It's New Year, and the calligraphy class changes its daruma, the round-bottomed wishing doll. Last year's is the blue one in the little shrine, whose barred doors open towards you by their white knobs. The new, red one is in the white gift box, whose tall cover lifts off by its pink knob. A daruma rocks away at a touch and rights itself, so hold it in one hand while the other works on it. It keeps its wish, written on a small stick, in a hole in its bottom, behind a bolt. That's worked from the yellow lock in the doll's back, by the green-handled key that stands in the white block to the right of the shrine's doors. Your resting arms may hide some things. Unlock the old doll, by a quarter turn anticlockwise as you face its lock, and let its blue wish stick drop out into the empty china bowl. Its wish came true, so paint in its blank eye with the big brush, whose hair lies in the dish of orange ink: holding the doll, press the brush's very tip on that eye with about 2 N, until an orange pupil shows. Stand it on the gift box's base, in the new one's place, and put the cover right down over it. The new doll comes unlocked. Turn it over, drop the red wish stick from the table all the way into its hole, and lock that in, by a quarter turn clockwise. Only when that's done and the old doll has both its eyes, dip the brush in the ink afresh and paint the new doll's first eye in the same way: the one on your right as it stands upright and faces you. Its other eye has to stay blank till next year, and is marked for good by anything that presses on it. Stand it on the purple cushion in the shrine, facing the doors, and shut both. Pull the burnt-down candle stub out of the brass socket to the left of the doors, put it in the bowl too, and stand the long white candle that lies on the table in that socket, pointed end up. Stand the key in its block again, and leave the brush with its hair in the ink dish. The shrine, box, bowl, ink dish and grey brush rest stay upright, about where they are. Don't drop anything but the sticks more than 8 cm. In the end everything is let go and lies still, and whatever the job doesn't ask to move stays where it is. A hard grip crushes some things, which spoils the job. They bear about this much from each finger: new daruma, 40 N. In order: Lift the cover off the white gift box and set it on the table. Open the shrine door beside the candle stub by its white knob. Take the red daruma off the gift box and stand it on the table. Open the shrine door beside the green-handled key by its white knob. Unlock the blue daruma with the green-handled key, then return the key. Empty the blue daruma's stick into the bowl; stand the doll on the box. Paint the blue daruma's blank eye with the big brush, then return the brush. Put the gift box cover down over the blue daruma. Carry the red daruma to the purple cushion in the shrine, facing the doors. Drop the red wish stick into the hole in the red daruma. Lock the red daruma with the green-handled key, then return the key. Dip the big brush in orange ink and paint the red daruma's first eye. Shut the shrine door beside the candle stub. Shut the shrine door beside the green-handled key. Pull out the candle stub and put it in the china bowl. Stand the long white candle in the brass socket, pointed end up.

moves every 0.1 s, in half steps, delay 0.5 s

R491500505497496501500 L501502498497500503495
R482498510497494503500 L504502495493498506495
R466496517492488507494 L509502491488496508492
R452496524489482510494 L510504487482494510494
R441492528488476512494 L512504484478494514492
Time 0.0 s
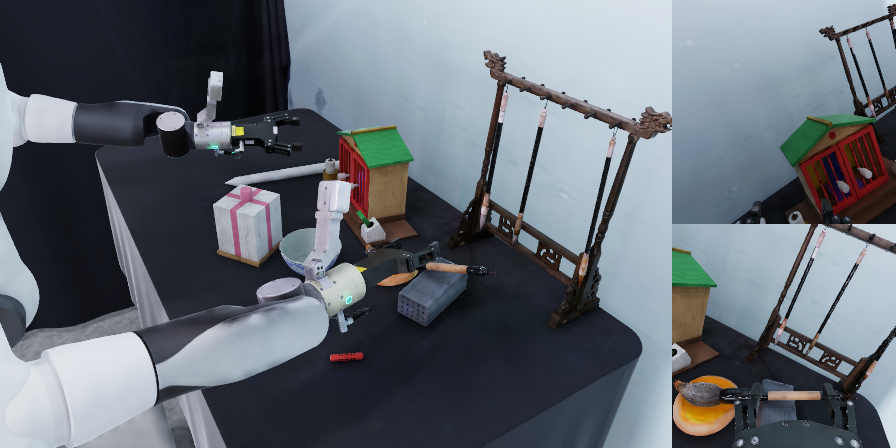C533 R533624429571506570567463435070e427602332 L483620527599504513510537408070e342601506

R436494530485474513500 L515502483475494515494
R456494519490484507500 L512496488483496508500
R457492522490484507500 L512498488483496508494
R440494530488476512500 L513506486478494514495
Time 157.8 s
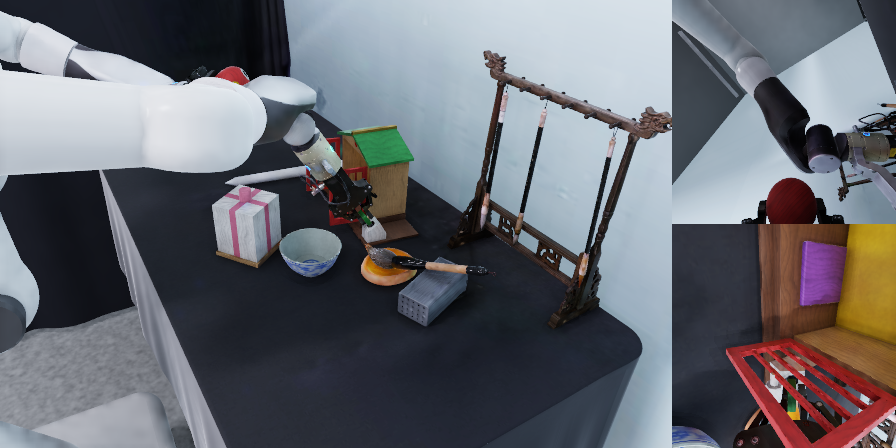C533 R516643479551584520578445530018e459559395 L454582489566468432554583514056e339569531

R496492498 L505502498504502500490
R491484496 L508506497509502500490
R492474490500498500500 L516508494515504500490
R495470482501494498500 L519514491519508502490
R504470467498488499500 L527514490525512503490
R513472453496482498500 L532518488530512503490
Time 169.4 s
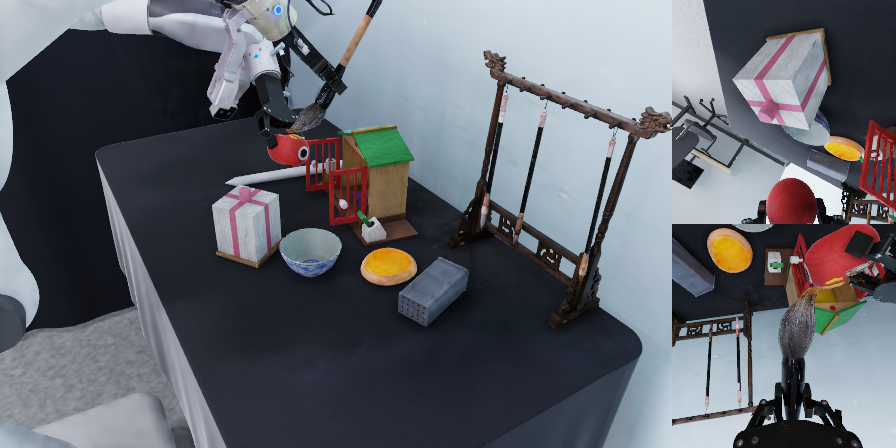C533 R501572467553573543452485586022e459507362 L481605476528562427565545562056e385552525

R494508517
R499514511
R502516510
R503516508
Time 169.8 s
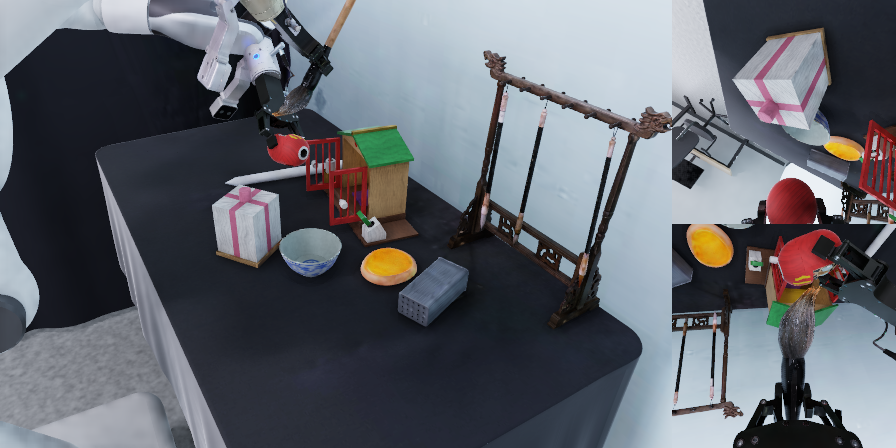C533 R495567474547573549442484580022e458506363 L481605476528562427565545562056e385552525

R502512505
R502512505
R504514506e508516506
R502512505e507514503
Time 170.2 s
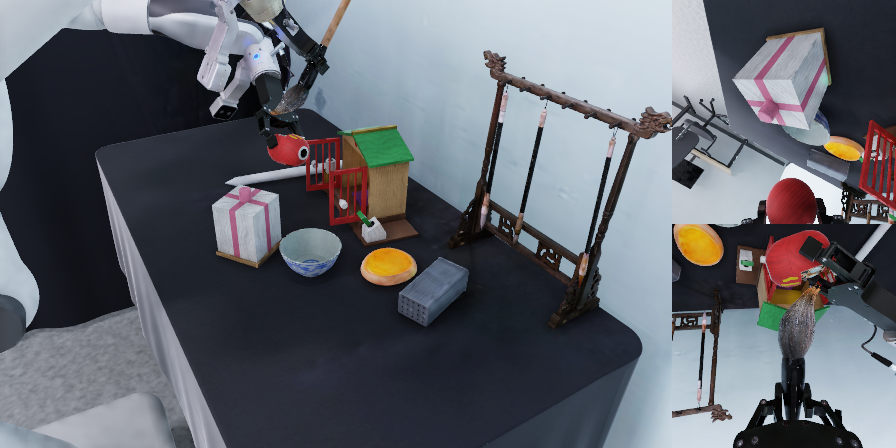C533 R494568477546573551440484578022e458506366 L481605476528562427565545562056e385552525

R501506503
hold
hold
hold
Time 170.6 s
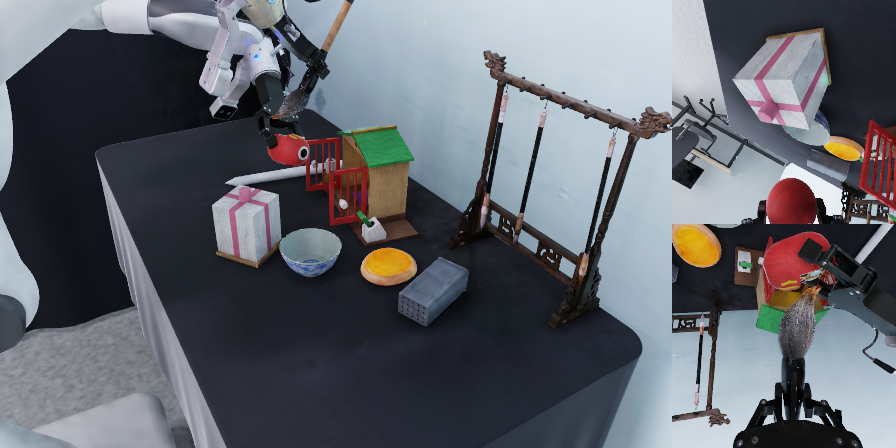C533 R494571479546573551440484578022e459507367 L481605476528562427565545562056e385552525

R504504506501498498490
R504508511
R506516520503498497490
R511520529507496494490
R509528528504496495490
R508528526503498497490
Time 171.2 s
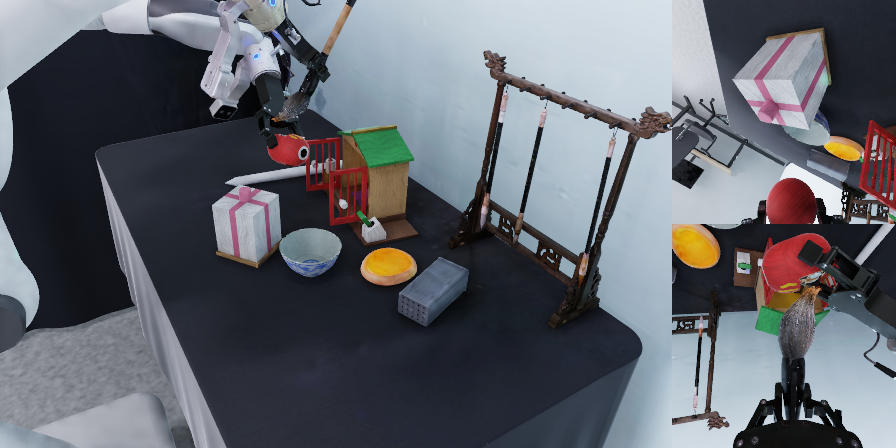C533 R494571479546573551439484578022e460509368 L481605476528562427565545562056e385552525

R505518518
R505518513
R507516514
R504514511
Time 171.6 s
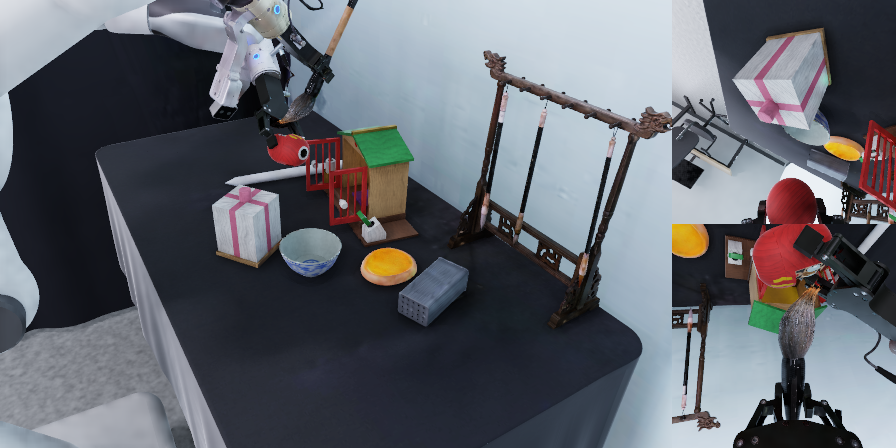C533 R496574484547569555437483576022e461511371 L481605476528562427565545562056e385552525

R502514505
R502514505
R502512505
R501510503
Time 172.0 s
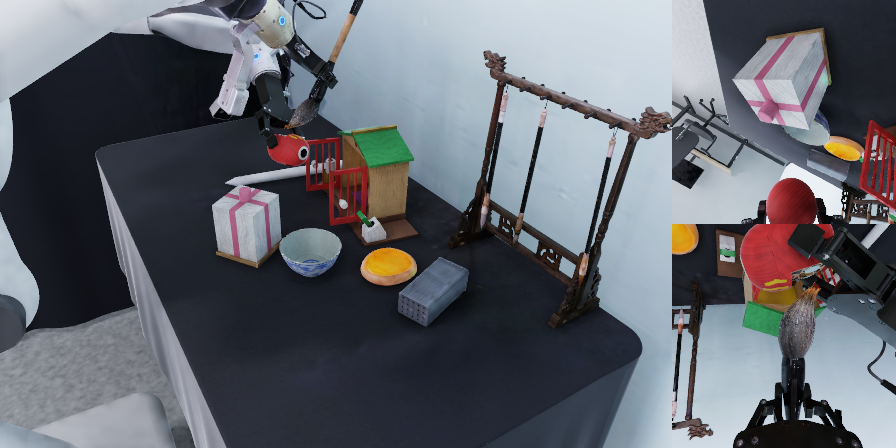C533 R497577488547568555437483575022e461513374 L481605476528562427565545562056e385552525

R499512497
R498514495
R496512494
R500508496
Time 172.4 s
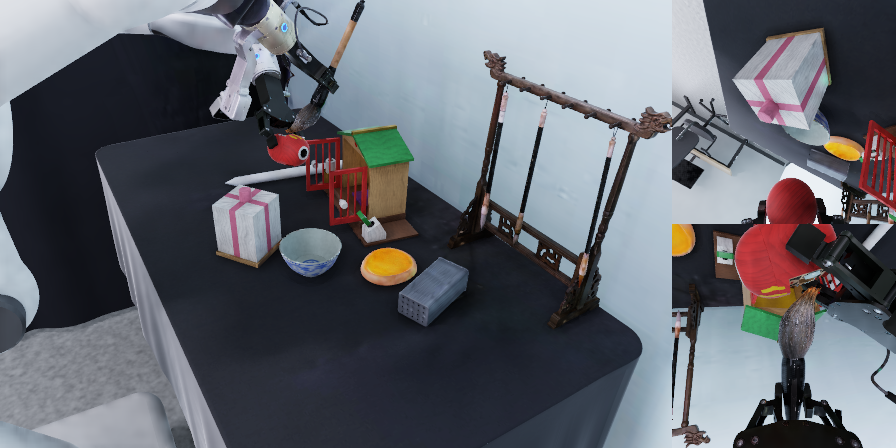C533 R498580489547568555437483575022e461514375 L481605476528562427565545562056e385552525

R499506497
R501506498
R501506498
R502504496
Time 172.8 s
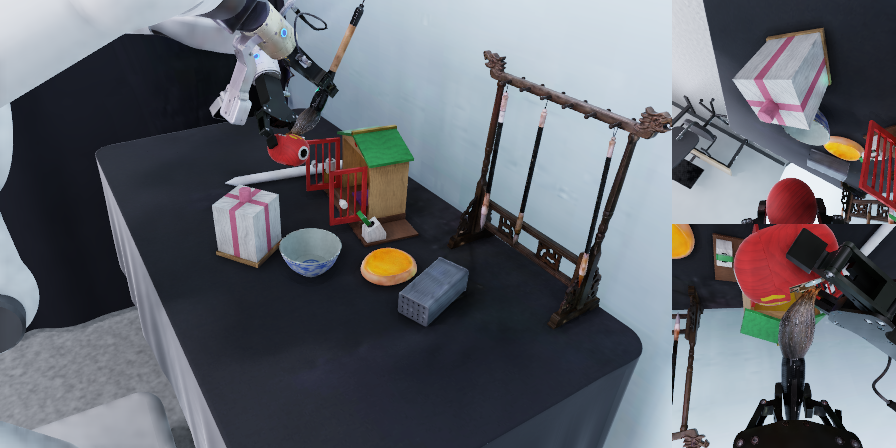C533 R497582489547568555437483575022e462515376 L481605476528562427565545562056e385552525

R502504496
R501504498
R499504497
hold
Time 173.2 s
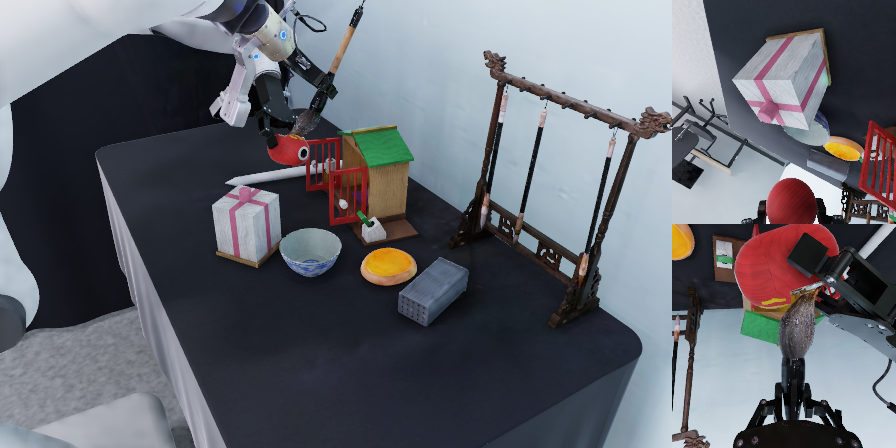C533 R497582489548568556437483575022e462515376 L481605476528562427564545562056e385552525

hold
R499502497
R499504497
R499506497
R499508497
R499508497
R497506497
R497506497
R497506497
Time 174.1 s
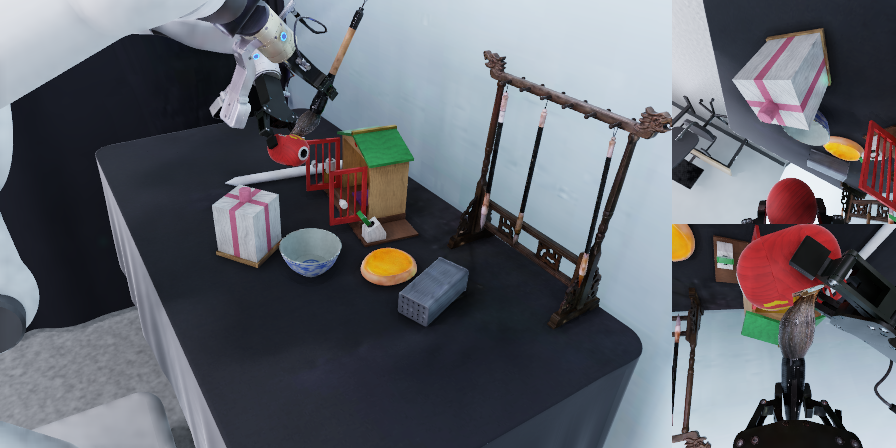C533 R497583488548568556437482575022e462515375 L481605476528562427564545562056e385552525

R498502499
R499500502
R503492503
R507484508
R518482508501504503490
R527482508502506505490
R529488504501508507490
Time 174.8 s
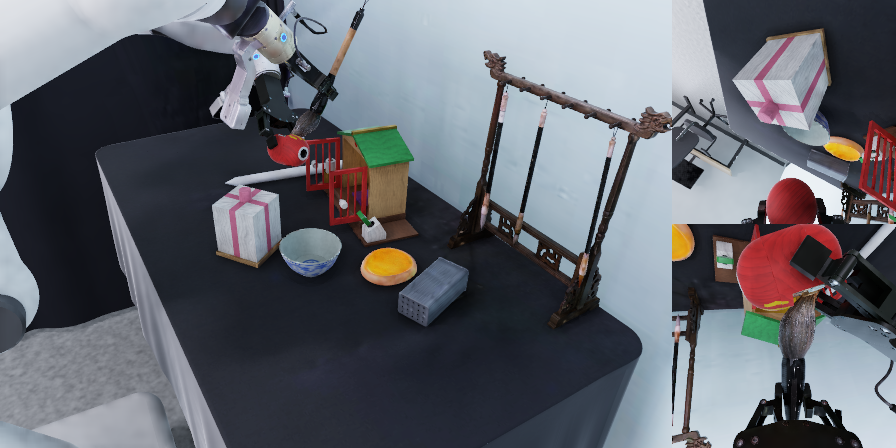C533 R497583488547568556437482575022e462515375 L481606476528562427564545562056e385552525

R524494505500510509490
R520496505499508506490
R515494505500506504490
R514494504499510511490
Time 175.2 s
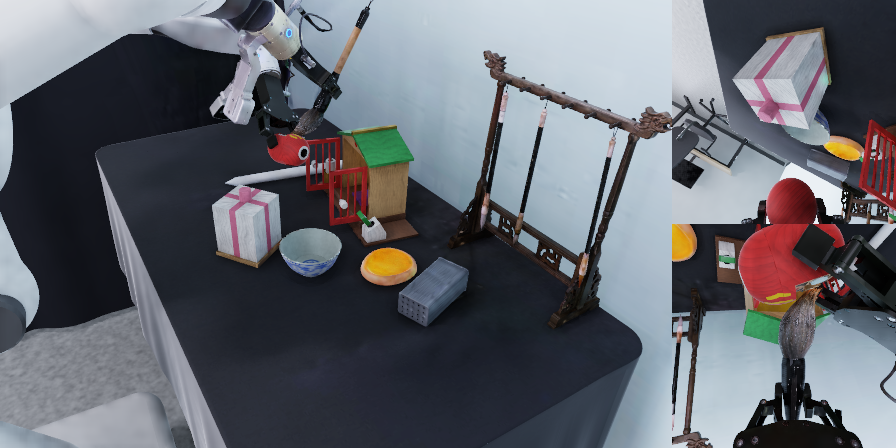C533 R501581489547570554439482577022e462516376 L481605476528562427565545562056e385552525

R515494505500514515490
R513492506499514513490
R508492506498516514490
R505490509497520521490
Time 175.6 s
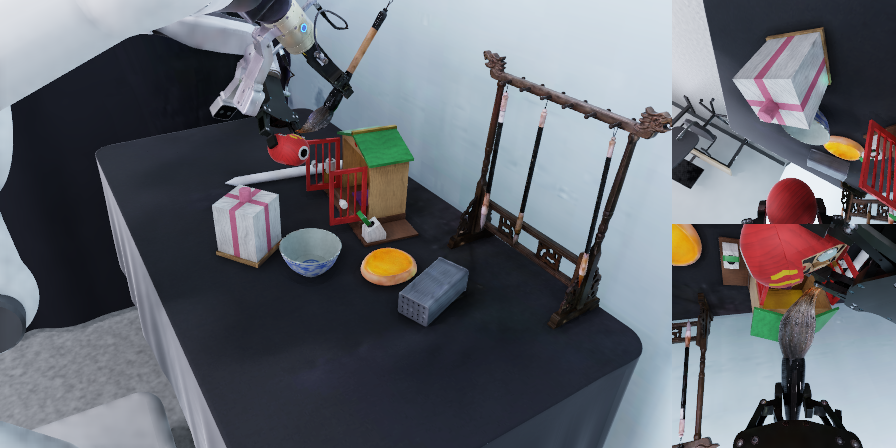C533 R505582488546573551444479580022e462516379 L481605476528562427565545562056e385552525

R505490509499516517490
R503492508502510510490
R500494504500506504490
R500494504
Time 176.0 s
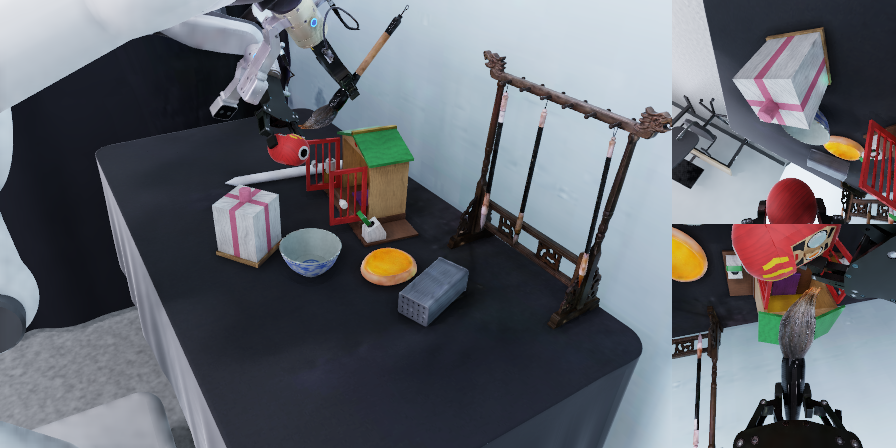C533 R507582488543579545454476586022e461518382 L481605476528562427565545562056e385552525

R499494506
R500494504
R500494504
R501496503
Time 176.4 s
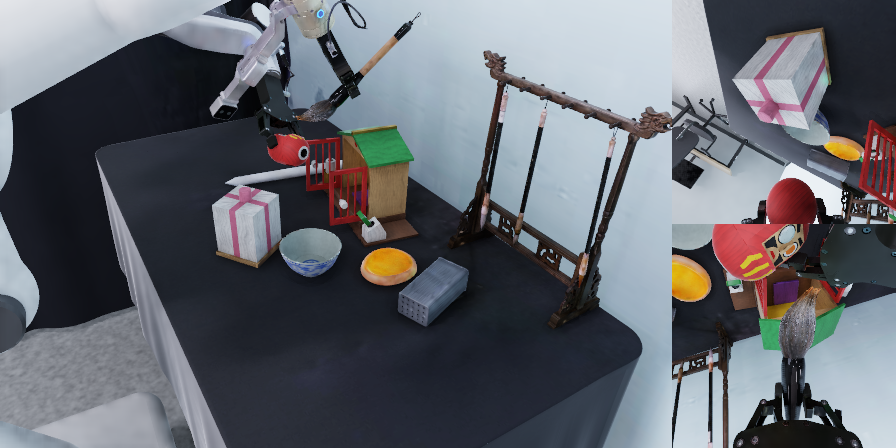C533 R508582488538584539467473590022e460519387 L481605476528562427565545562056e385552525

R499496502
hold
R503496497502502501490
R508494493504504502490
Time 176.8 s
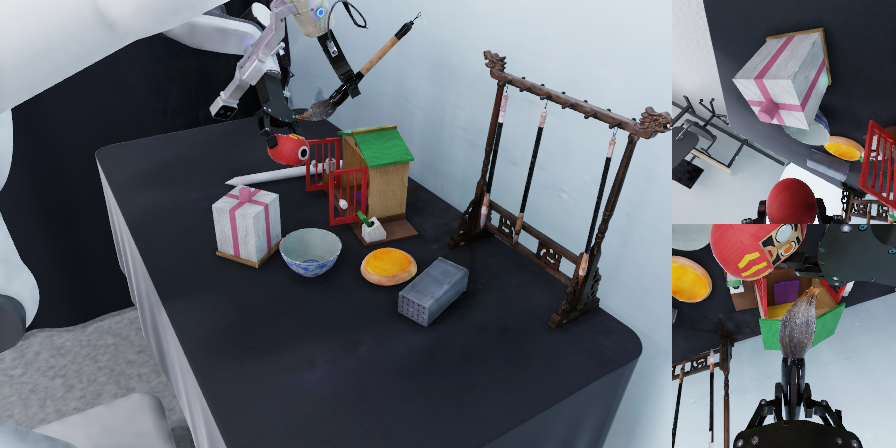C533 R508581489538584539467473590022e460519387 L481605476528562427565545562056e385552525

R523508480507510503490
R536520470511514505490
R542538462509518509490
R543548458509520509490
R540550461511520509490
R539552458511518509490
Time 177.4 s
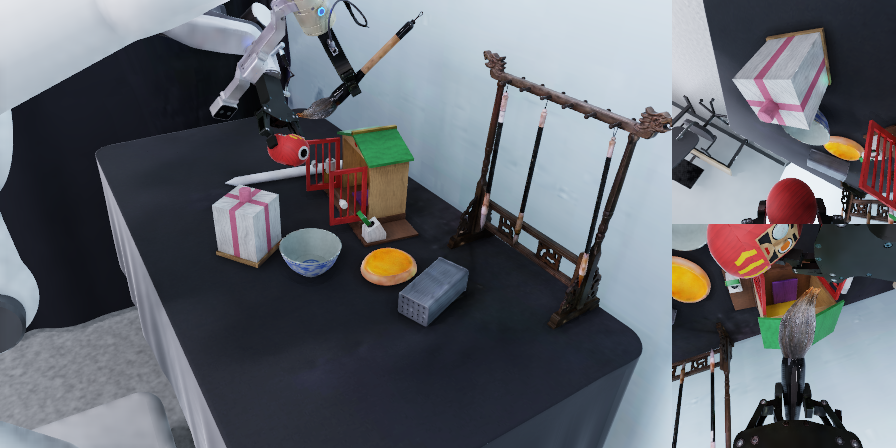C533 R510581488539583540470470590022e461520385 L481605476528562427565545562056e385552525

R537554458511518509490
R538556456509520509490
R524538471506512507490
R518540471505512509490
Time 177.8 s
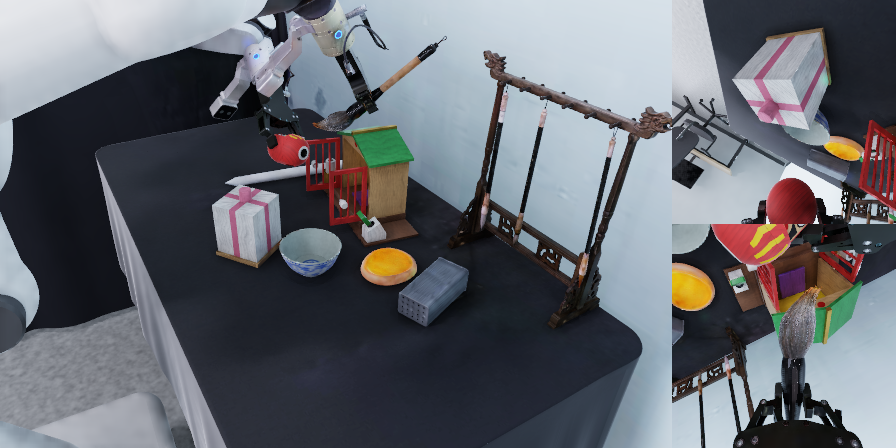C533 R517587482540582542482462591022e463523380 L481605476528562427565545562056e385552525

R522548462507516510490 L499500502
R526560453506518511490 L499500502499498502490
R514540469503512508490e507530481
R512540468503512508490e506530478 L499500502495496502490
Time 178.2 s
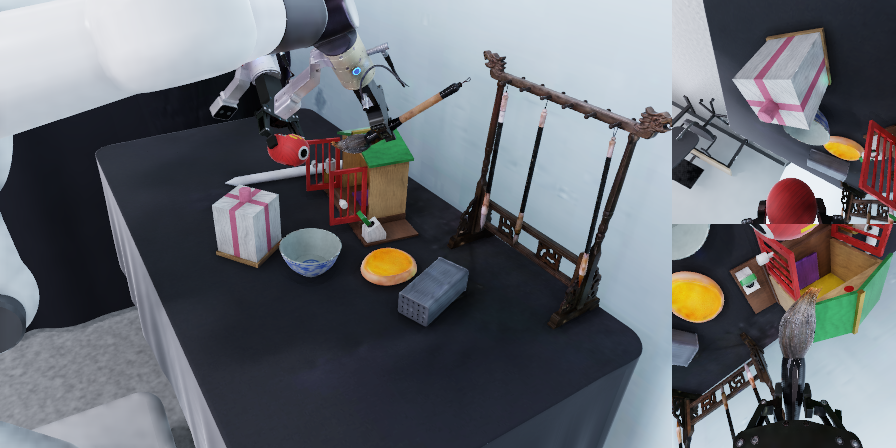C533 R525596474540581543496455589022e466529374 L481605476528562427565545562056e385552525

R511550461506516511490 L499500502492494503490
R514562449505518513490 L497504505491492505490
R508540468502510510490 L498504504494494504490
R508540468502510510490 L497504505491490505490
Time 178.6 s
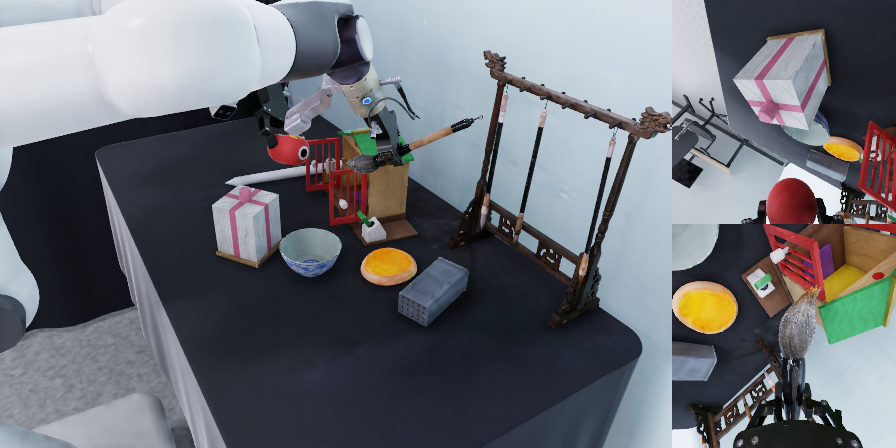C533 R529605468540582542508452587022e468534370 L481605477528562427564545562056e385552525

R511548461506514511490 L497502505486486507490
R515562448505518513490 L495504506483486508490
R510542465502512510490 L497504503489492504490
R509542471501510507490 L496504505489488506490
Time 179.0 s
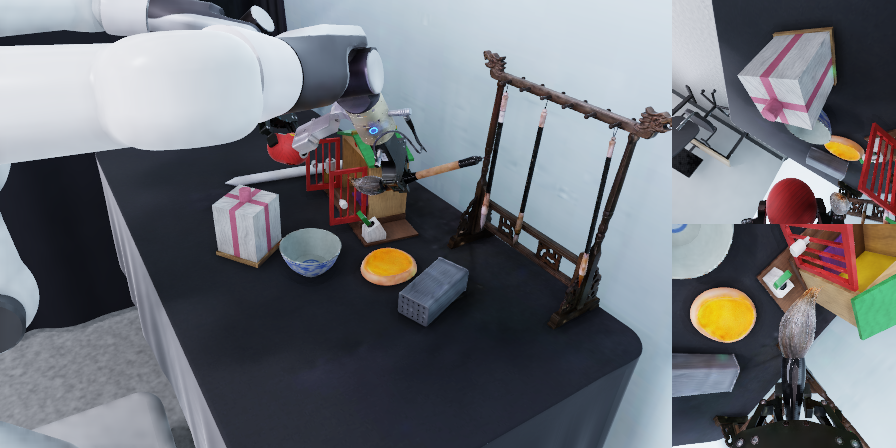C533 R531614460538583540520450584022e469539366 L481605477530559425561549562056e384553526

R510554469503512508490 L497502505481482509490
R510558465502512510490 L494506508483484508490
R510558474501510507490 L494508508481482509490
R510560483502508505490 L494504508474476512490
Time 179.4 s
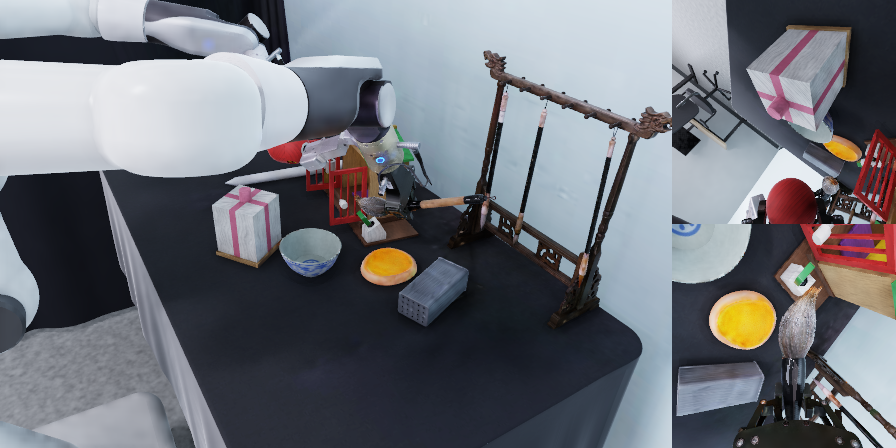C533 R533624452535585539533450580022e469544363 L480606479534553423553557563056e381557527

R503560493502504505490 L492510512474474514490
R500552500 L491508511473476512490
R499538502 L491508511473476512490
R497530501 L492508512473476512490
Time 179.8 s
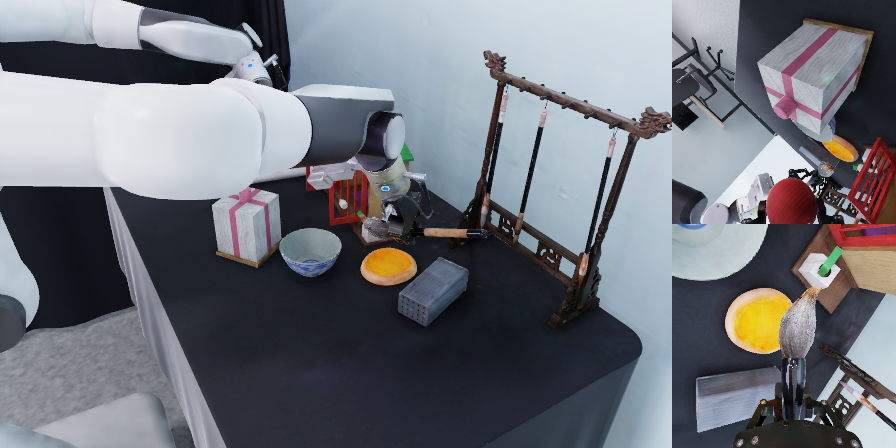C533 R536634447533586538541450576022e468549363 L480606480542544421542568560056e376561528

R498522499 L492508512473476512490
R498518499 L493510510474476512490
R498510499498500499508 L496512509474476512490
R498506499 L497512505473476512490
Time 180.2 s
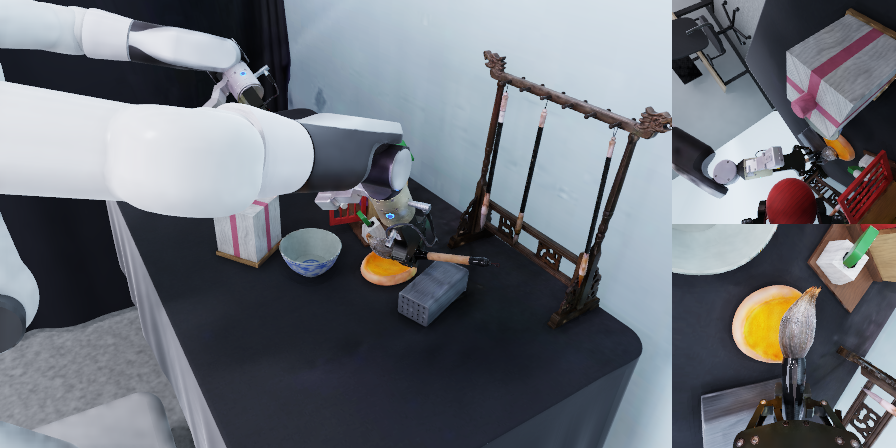C533 R536643446532586539544450575022e468554365 L480607482552534422526581553056e370565529

R497502501500500500514 L501514503472476513490
R497502501500498500511 L504516502472478513490
R497498497500498500510 L508516502473478512490
R496492494 L509518500473478512490
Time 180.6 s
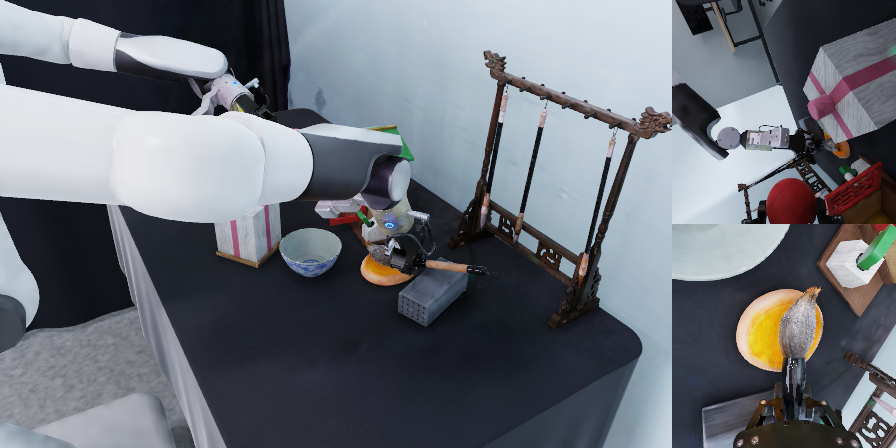C533 R537647446532587538544450575022e468556367 L480608486566523428508592537056e362570529

R493478490500502500500 L508516497472478513490
R491468487502504501500 L509516495472478513490
R484462492507508503496 L509514495473478512490
R482462496510512507500 L509516495471478511490
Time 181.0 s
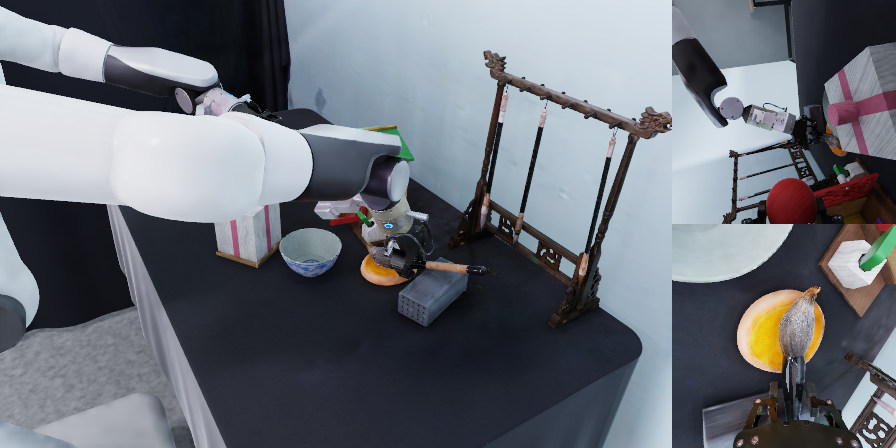C533 R536647447532587538543451575033e468556366 L482611488577516438494598518056e357574528

R480472511516516509493e497506468 L506512496471478511490
R479480521519522511495e496516474 L504512495473478512490
R473494525521526516493 L501506498473478512490
R476494529524526515495 L497504501473478512490
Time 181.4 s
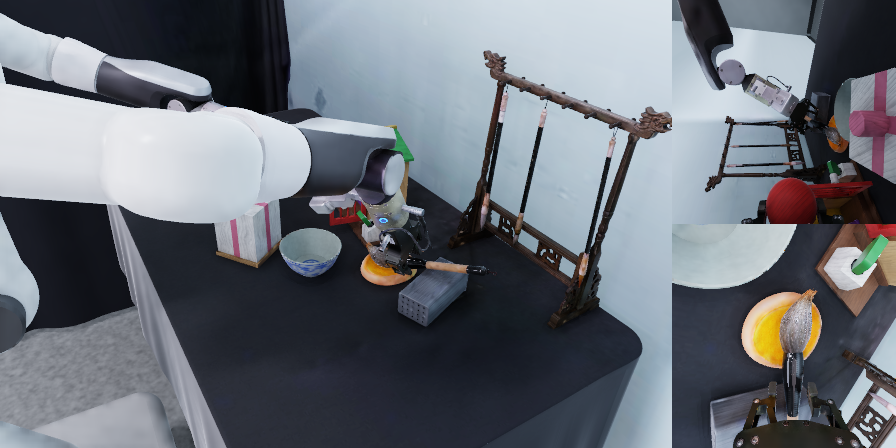C533 R534643445532586539545450574034e468554362 L484613489585512448485599498056e355577527

R476494529524526515494 L494500504473478512490
R474496528522526515500 L490500507473476510490
R475496530522526515494 L490498507473476510490
R473496530521524516495 L491498505473476512490
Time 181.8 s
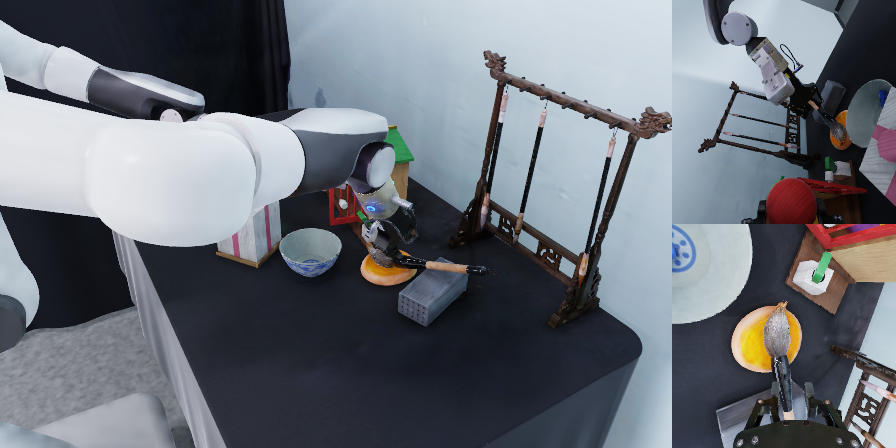C533 R530637448532584544559446560027e468554356 L486616490592511462479595475056e352580525

R474496528522522519494 L492496507473476510490
R474496528522522519500 L491496505473476510490
R475498526520522523494 L491496505473476510490
R472496527520520524500 L493494501474478508490
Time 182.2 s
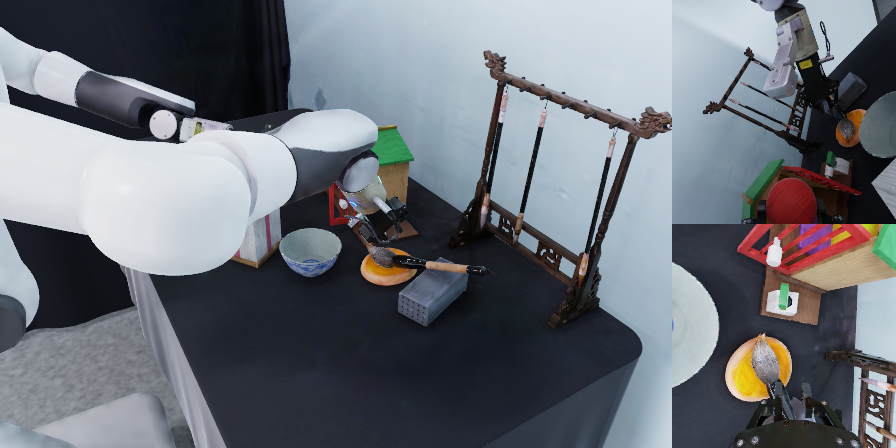C533 R525635455533579552575444537021e467559354 L485617493597513478478585453056e348583524

R474494528521518525500 L494496504473478510490
R471494529521516527500 L496496505473476510490
R474496528521518527500 L499496502472476507490
R473494530521518525500 L503500499472476509490
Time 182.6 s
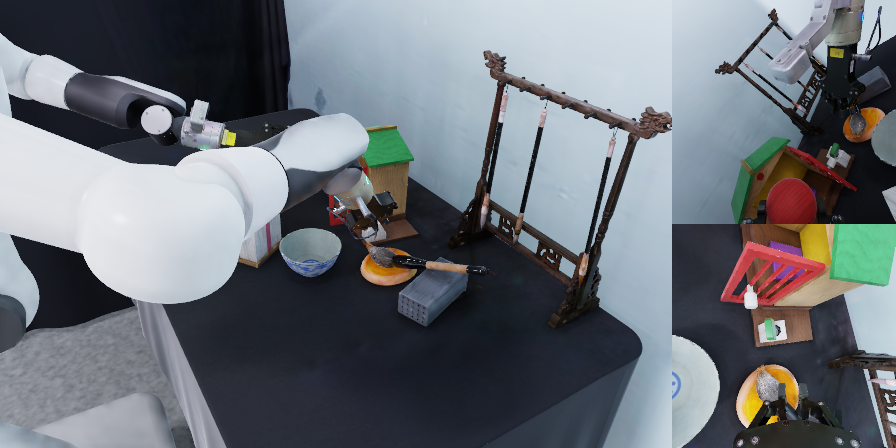C533 R520634462532574559588453512013e465564353 L483617497598520497483571431056e346585522

R471498529519518526490 L507508499472478509490
R471496529521516527490 L512508497472478507490
R475496526518514524500 L514516498472476509490
R479498521515514520500 L517516497470476508490
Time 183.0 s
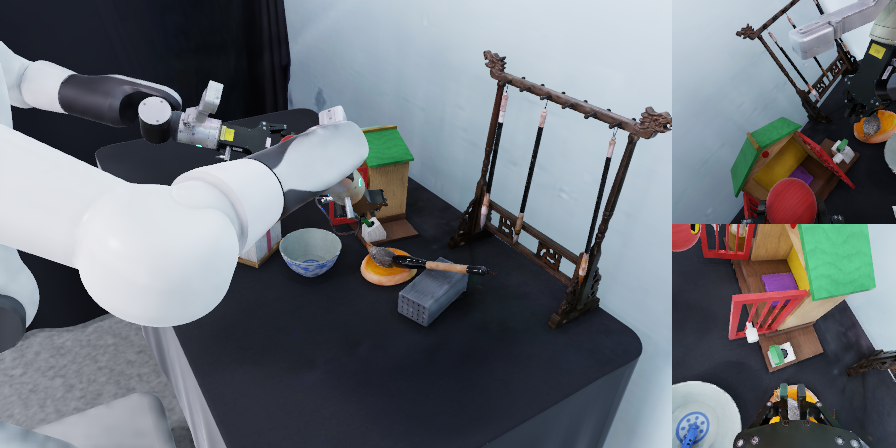C533 R515632467527571566595468495010e464569353 L482617499596527509491557419056e346589519

R484498517511510514500e486528502 L516516499470478508490
R487500509507506510500 L516518499472478509490
R491502505505502504500 L517518501472476509490
R497500503 L517518497469476510490
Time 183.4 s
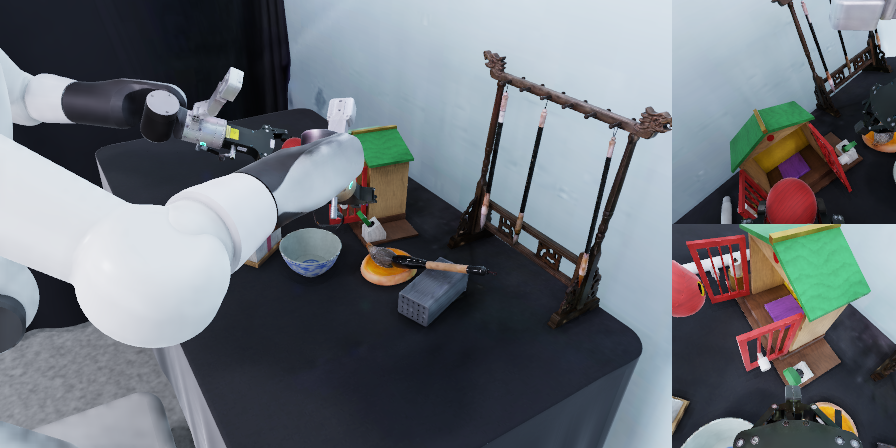C533 R510630473523565572597489479000e461574354 L483620501590538520503540408056e349595513

L520520500472478509490
L524518500477482507490
L519508502486488502490
L517504501492494498490
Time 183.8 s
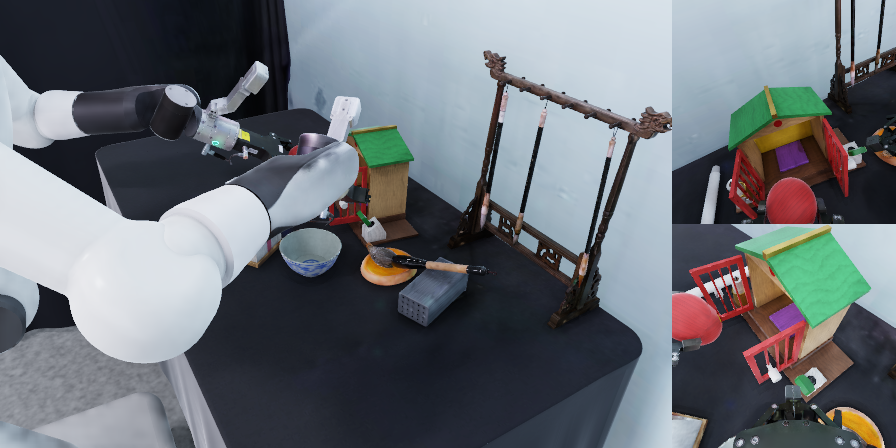C533 R508630476522562575596499473000e459579354 L486625501583550526517521404056e356601504

L514508502494494499490
L514506502493494501490
L515504500494496499490
L511500501
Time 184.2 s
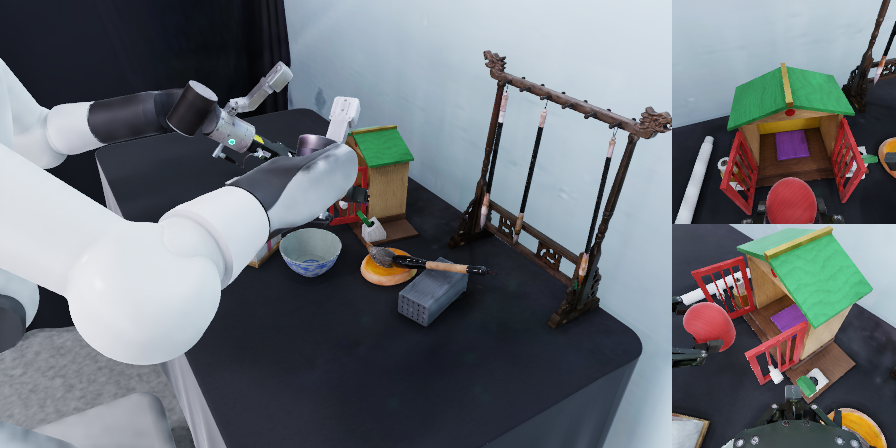C533 R507630476522561576596499473000e459579354 L489630502575560528530506405056e363605494

L511502501
L513502501
L513502501
L510498498
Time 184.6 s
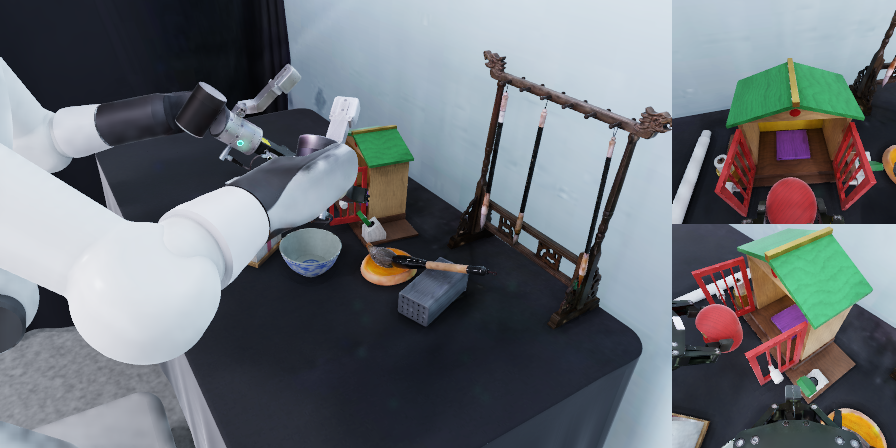C533 R507630476522561576596499473000e459579354 L492633503573563528535502406056e367605492

L506496496
L504496495
L504496495
L503496497
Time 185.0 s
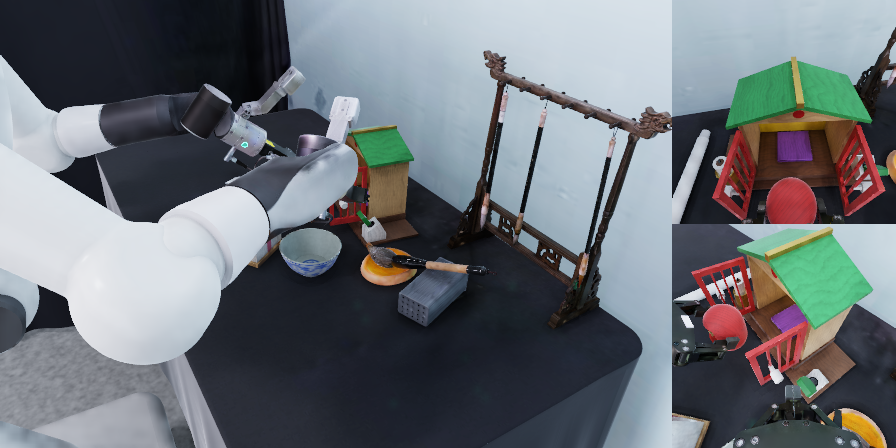C533 R507630476522561576596499473000e459579354 L493634504573563528535502406056e368605492

L503496497
L503496497
L503496499
hold
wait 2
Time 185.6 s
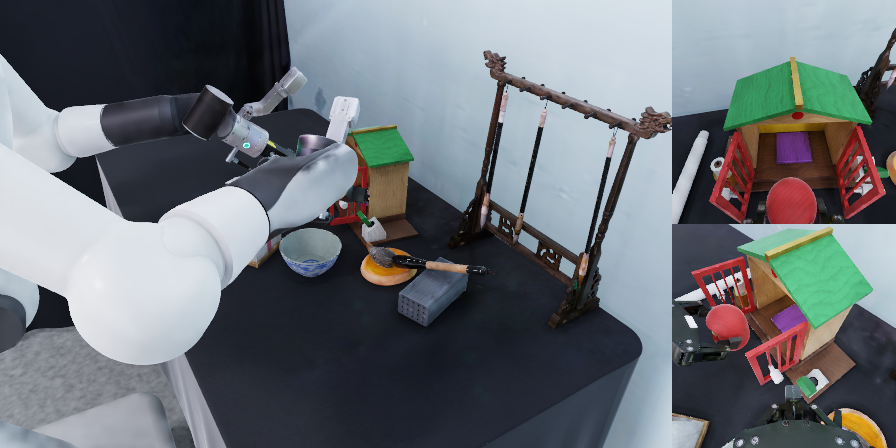C533 R507630476522561576596499473000e459579354 L493634504573562528535501406056e368605492

L508502502
L516502503
L532506508
L544506509
L557506515
L568506516
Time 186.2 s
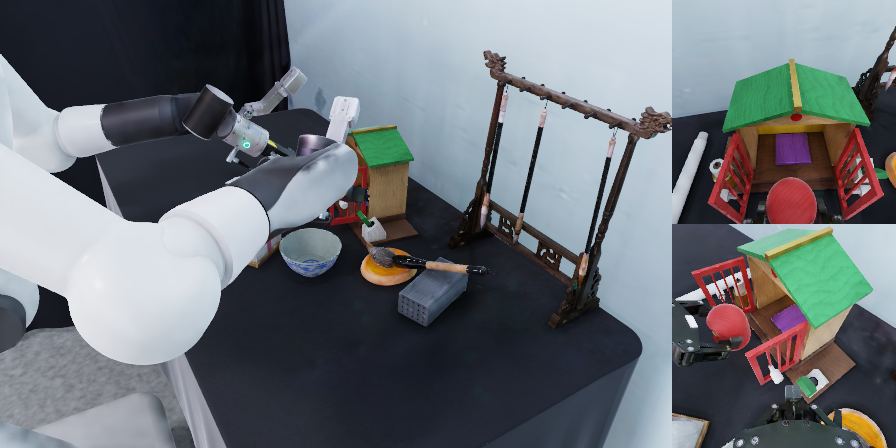C533 R507630476522561576596499473000e459579354 L494634503573562528535501406056e369605491

L569504518
L565504517
L556504517
L550504516
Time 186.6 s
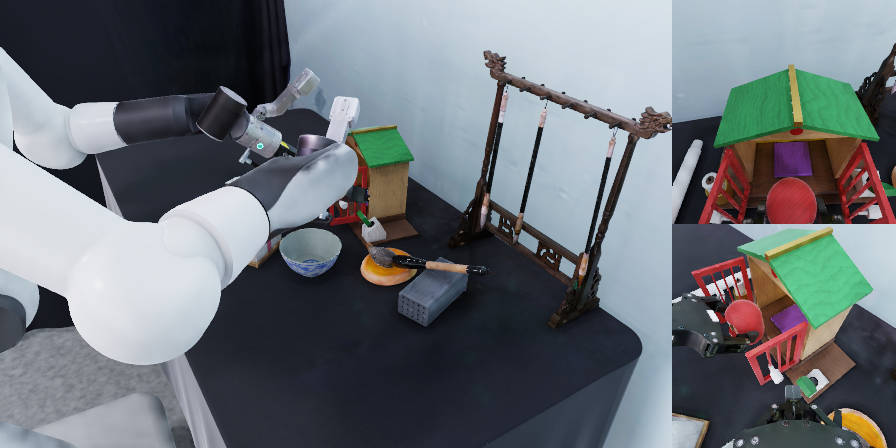C533 R507630476522561576596499473000e459579354 L501635505573562528535501406056e375602492

L536504512e540464505
L525504507e531470505
L514506509
L505508504
